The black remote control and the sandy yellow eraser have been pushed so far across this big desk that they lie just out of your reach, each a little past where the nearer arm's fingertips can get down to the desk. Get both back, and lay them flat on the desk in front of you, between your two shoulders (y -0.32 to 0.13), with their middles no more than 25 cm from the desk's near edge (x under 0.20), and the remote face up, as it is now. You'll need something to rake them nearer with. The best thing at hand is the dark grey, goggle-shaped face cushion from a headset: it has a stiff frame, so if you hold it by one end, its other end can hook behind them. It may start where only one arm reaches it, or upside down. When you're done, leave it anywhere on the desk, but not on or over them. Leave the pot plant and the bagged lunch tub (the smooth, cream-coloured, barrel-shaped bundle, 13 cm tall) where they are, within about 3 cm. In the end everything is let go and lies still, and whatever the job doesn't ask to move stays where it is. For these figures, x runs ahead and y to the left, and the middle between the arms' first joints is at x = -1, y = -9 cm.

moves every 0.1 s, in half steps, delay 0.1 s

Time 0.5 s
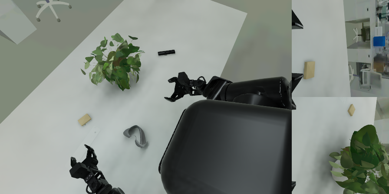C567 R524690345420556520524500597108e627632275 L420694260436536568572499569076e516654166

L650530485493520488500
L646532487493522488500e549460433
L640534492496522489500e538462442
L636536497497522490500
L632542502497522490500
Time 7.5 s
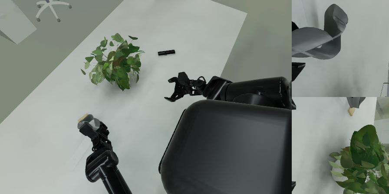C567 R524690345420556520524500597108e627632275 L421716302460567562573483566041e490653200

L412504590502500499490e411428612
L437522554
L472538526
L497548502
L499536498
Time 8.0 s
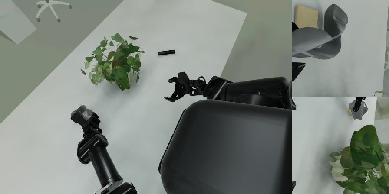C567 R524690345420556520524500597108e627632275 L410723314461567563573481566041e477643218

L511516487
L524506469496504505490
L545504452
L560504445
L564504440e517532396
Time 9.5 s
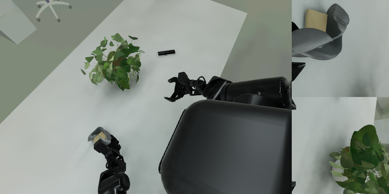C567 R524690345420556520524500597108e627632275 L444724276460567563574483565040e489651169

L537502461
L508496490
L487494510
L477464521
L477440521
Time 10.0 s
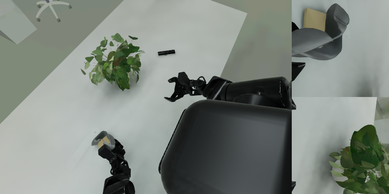C567 R524690345420556520524500597108e627632275 L448723273461568562574482565040e491649163

L482436516e493496497
L486446511e498498497
L493472504
L497490502
hold
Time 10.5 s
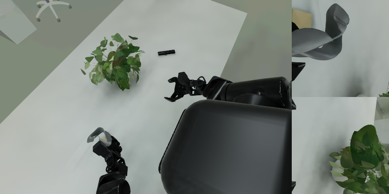C567 R524690345420556520524500597108e627632275 L445713276461567563574482565040e491649163

hold
L519506516507494503490
L542514531514488503490
L583530553521484504490
L597536560523480507490
L612540566523480507490
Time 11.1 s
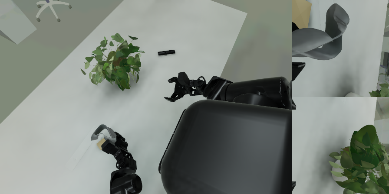C567 R524690345420556520524500597108e627632275 L455715285448554566567478571040e502654171

L606540564524478509490
L595542557521482508490
L586548549516486507490
L549550527507492503490
L523552512e496500559
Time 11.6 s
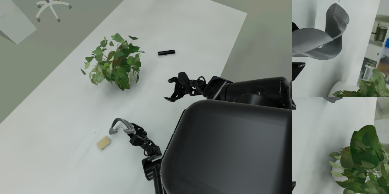C567 R524690345420556520524500597108e627632275 L476724298435539566558470575040e521659190

L498538501e476500538
L500526507
L504510507501502502536
L502504503501500502536
L501500502500500500531
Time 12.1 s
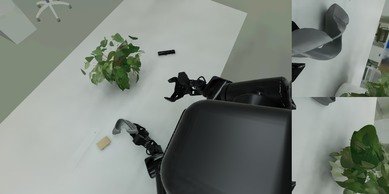C567 R524690345420556520524500597108e627632275 L476731298434538565558471576062e520659197

L500498504500500500513
hold
hold
hold
hold
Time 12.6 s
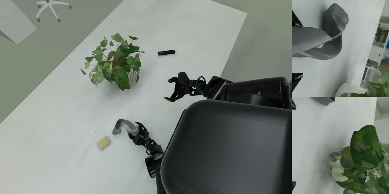C567 R524690345420556520524500597108e628631273 L476730298434538565558471576075e520659196

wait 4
R498506473503504501467 L516488483
R496510447508508502467 L531474467
R487522409509510504474e517462459 L540460450499498491500
R480530393512514504491e520460467 L537448445500496484500
R470544380509512504500 L488432456501486460500e463488401
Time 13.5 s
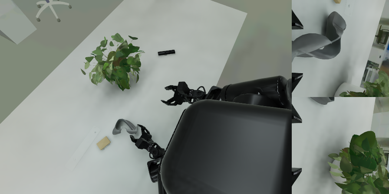C567 R522692332421551534533490594075e628629267 L481723290435542563555469578075e519658185

R459550382508512505500 L440428466498478438500e439488422
R447554392510512505500e471526483 L405418485498472436500
R435558397511512507500e463544501 L392430483497464437500
R421566400512510509500 L389454478492458440500
R413572406512512509500 L386470478486454443500
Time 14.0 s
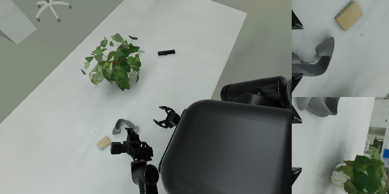C567 R509706308424542550546481587075e619634263 L464712282459581542505456590075e508657177

R400576411512510509500e403592544 L386492478484450447500
R388580416514508508500e378598564 L385510476481446449500
R400566434511504507500 L390536473473444451500e413484597
R414548451509502506500 L391548475469444453500e396466602
R453526477505502504500e431534544 L409546480473456467500
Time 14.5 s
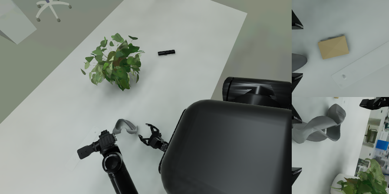C567 R489724291428533562556475579075e597652271 L439718275491599509447487584075e495656196

R478506490 L431536490479466477500
R493498497 L467522492490482487500
L486504497498494497500e479488508
Le488496496
hold
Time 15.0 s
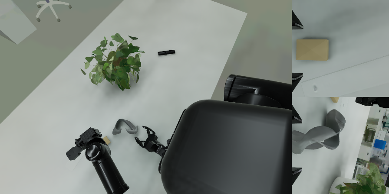C567 R486725289427531561556475579075e590655275 L430723273500600500435500576075e484650208

hold
hold
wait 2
R485514507 L502524499
R470526511 L503546498
R454526525 L508562498
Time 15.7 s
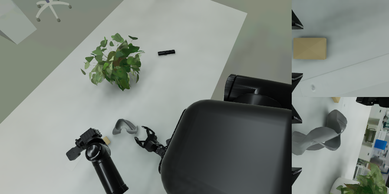C567 R484728290427532561556475579075e586656277 L430727273499600501435499576075e483649209

R449520535e438514537 L504566500e479484520
R455512534e448510538 L504554500e475482517
R463506524 L498540492
R481504511501498502460 L498520497497502499460
R492500502500500500460 L502506499497500499460
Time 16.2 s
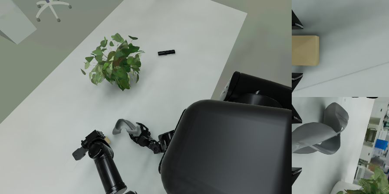C567 R475731297427531561556475579064e576658282 L431739273500600500435500576065e480647212

R499500498500500500460 L499498503500500500460
R499498498500500500460 L502500503500500500460
R500498500500500500460 L503500501500500500460
R500498500500500500460 L500500500500500500460
R500500500500500500460
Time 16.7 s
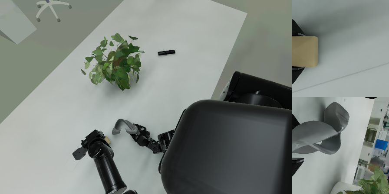C567 R475731297427531561556475579043e577658282 L430738273500600500435500576048e480647212

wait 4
R500478500 L500478500
R500456500 L500456500
R524448525496506500490 L520432490
R549456550493512497490e571492553 L540418478
R577474577491518494490e575486562 L576426459e521526396
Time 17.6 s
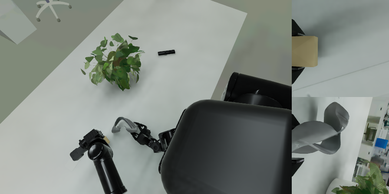C567 R480724302432534564559475577043e586657286 L434726270501600499435501576048e481649202

R583480583492518495490 L597436448e503510381
R594488590491522494490 L614456438
R595490595490522492490 L616466441
R593488596489522493490 L615484440
R594486598490524495490 L614496441
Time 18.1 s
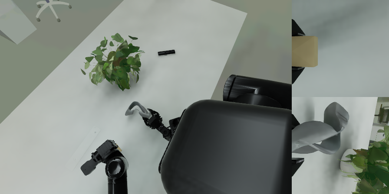C567 R502720325446544572571478567043e604651297 L458714256499600500434499575048e483650178

R596488596491524494490 L617514439e528496439
R595488595490522495490 L616526437e534498444
R595488595490522495490 L616544437
R593486596490522495490e552460508 L618558436
R593486596490522495490e549460503 L596566447
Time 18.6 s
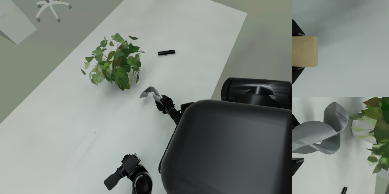C567 R525718348463554576582480554043e618641304 L485722241499600501434499575048e490650165

R597486598488524496490 L573568458
R595486599489524497490 L535562477
R595484599491524496490 L517556490
R594484598489522497490 L502540499
R591484597489522497490 L499530498
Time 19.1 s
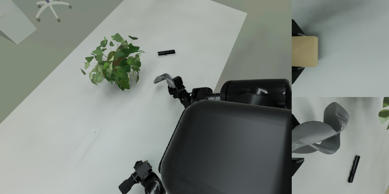C567 R549716372481564575591483538043e627632308 L494736236500600500435500576048e498651162

R594484598489522497490e520472506 L499516498500500500525
R594486598490524499490e515478505 L500506500500500500525
R579486581495520499490 L501500502500500500522
R559488563495514499490 L500500500500500500507
R530494531497508499490
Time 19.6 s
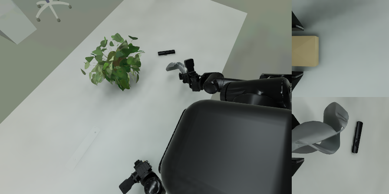C567 R568713392494570571596485523043e630626311 L494738236500600500435500576071e498651162

R512496512 Le490500503
Le490500503
hold
hold
hold
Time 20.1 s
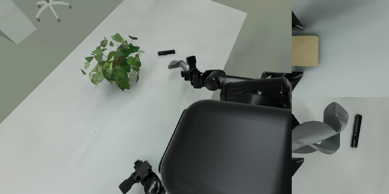C567 R570713394495570571596485521043e629626314 L494738236500600500435500576072e497651162

hold
R493502530 L502474499
R487504559 L500450500
R476502599 L493422492
R471504618 L489406481
R468502629 L473400455
R467502627 L461402435
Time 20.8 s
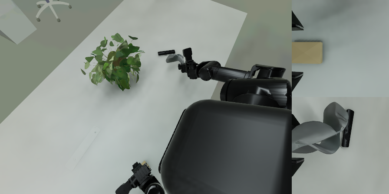C567 R565715416495570571596485522043e619629325 L492719231500600500435500576072e492645155

R467502627502500499490 L459422436
R465502628 L472442454
R465502628 L487470475
R466500626 L496490493e478486499
R475518583 Le479494508
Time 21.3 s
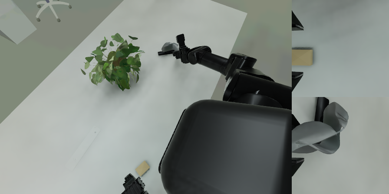C567 R559718447496570571596483523043e597632340 L485707221500600500435500576072e485635145

R483534538
R491544508
R495532503
R498514485
R504506465 Le481494507
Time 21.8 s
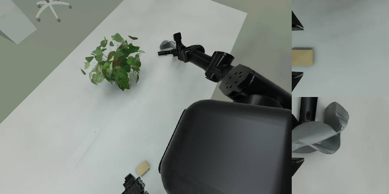C567 R557724451496569572596484521043e583634343 L485707221500600500435500576072e483634145

R513504443 Le477492509
R517504431
R517504424e580512451
R518504426e571510450
R518506426
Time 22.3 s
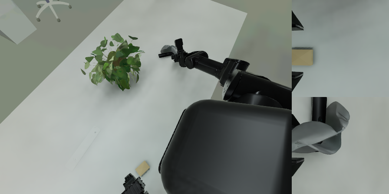C567 R559724436496569572596484521043e599636335 L485707221500600500435500576072e481633146

R516504425 Le481494507
R516504425 Le479492508
R516502425
R517502427
R514502426
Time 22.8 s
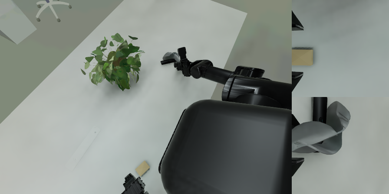C567 R563725418496570572596484521043e612636324 L485707221500600500435500576072e478632147

R514502426
R514502426 Le482492509
R515500428 Le480492510
R513500429
R510500443
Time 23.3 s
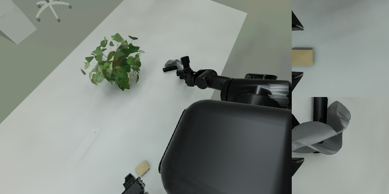C567 R566725400496570572596484521043e620635316 L485707221500600500435500576072e477632148

R508502455
R502498487
R497494514
R493464527 Le482494509
R494438529e515480510 Le482492509
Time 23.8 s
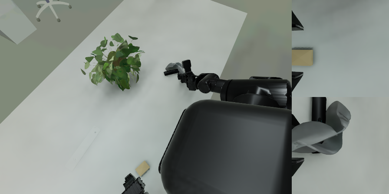C567 R567723397496570571596484521043e624633313 L486707221501600500435500576072e476631148

R495436522e518478503
R498450513
R499474505
R499488503
hold
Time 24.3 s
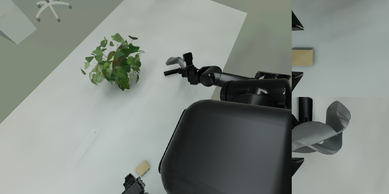C567 R566713400496570571596484521043e626629314 L485707221500600500435500576072e474631149

hold
hold
hold
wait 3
R523510500513514499490
R546522498526530496490
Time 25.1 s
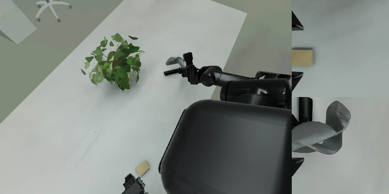C567 R568712402498566575597483517043e624632312 L485707221500600500435500576072e474631149

R573546486533546489490
R585550486540556485490
R579556483535556484490
R566556486529552482490
R535552495519530489490
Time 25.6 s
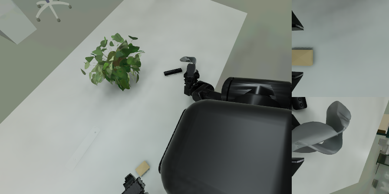C567 R590722399543536582589471466043e609647301 L485707221500600500435500576072e474631149

R507556496507512496490
R500542500
R495532499
R496516500500500500533
R495508499500500500533e498498508
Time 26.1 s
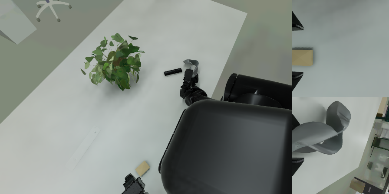C567 R591731399549533581587471460045e595654303 L485707221500600500435500576072e474631149

R497502499500498500528e504498507
R497500499500498500511
hold
hold
hold
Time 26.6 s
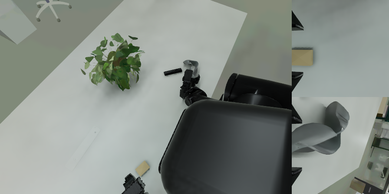C567 R591731399548533581587471460074e596653302 L485707221500600500435500576072e474631149

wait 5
R488490479
R476478461
R463470443495500508491
R456466435494502513491
R451478450485512537494
R450492467477520558500e537484487
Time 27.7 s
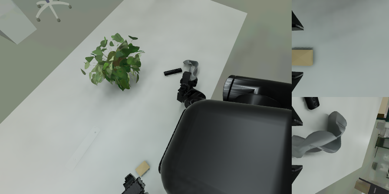C567 R581726386547545576588480458066e603652297 L485707221500600500435500576072e474631149

R451486497477526566500e525488506
R452488510474530562500
R449488528471536560500
R448488538470542558500
R445484556468546555500
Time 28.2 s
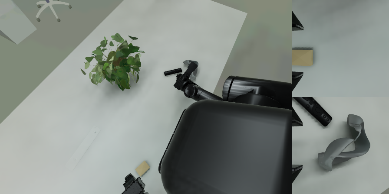C567 R568726387529584546573512433066e602651301 L485707221500600500435500576072e474631149

R445486564465548551500e442506582
R445486582462552546500e425496608
R445486591459552541500
R452486583467544531500
R462488569473532521500
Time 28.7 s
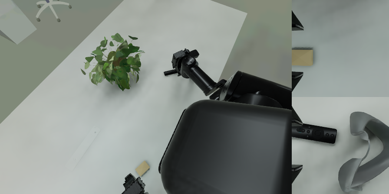C567 R555724404504600507534505406066e586650319 L485707221500600500435500576072e474631149

R480494536486516511500
R491492517496506505500
hold
hold
hold
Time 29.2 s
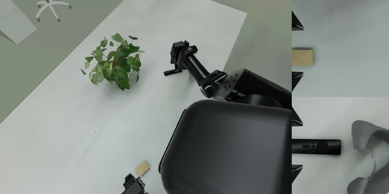C567 R552723408500600500527500404066e578647329 L485707221500600500435500576072e474631149

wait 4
R500522500
R501544497
R499560494
R497566495499502498500
R498554497
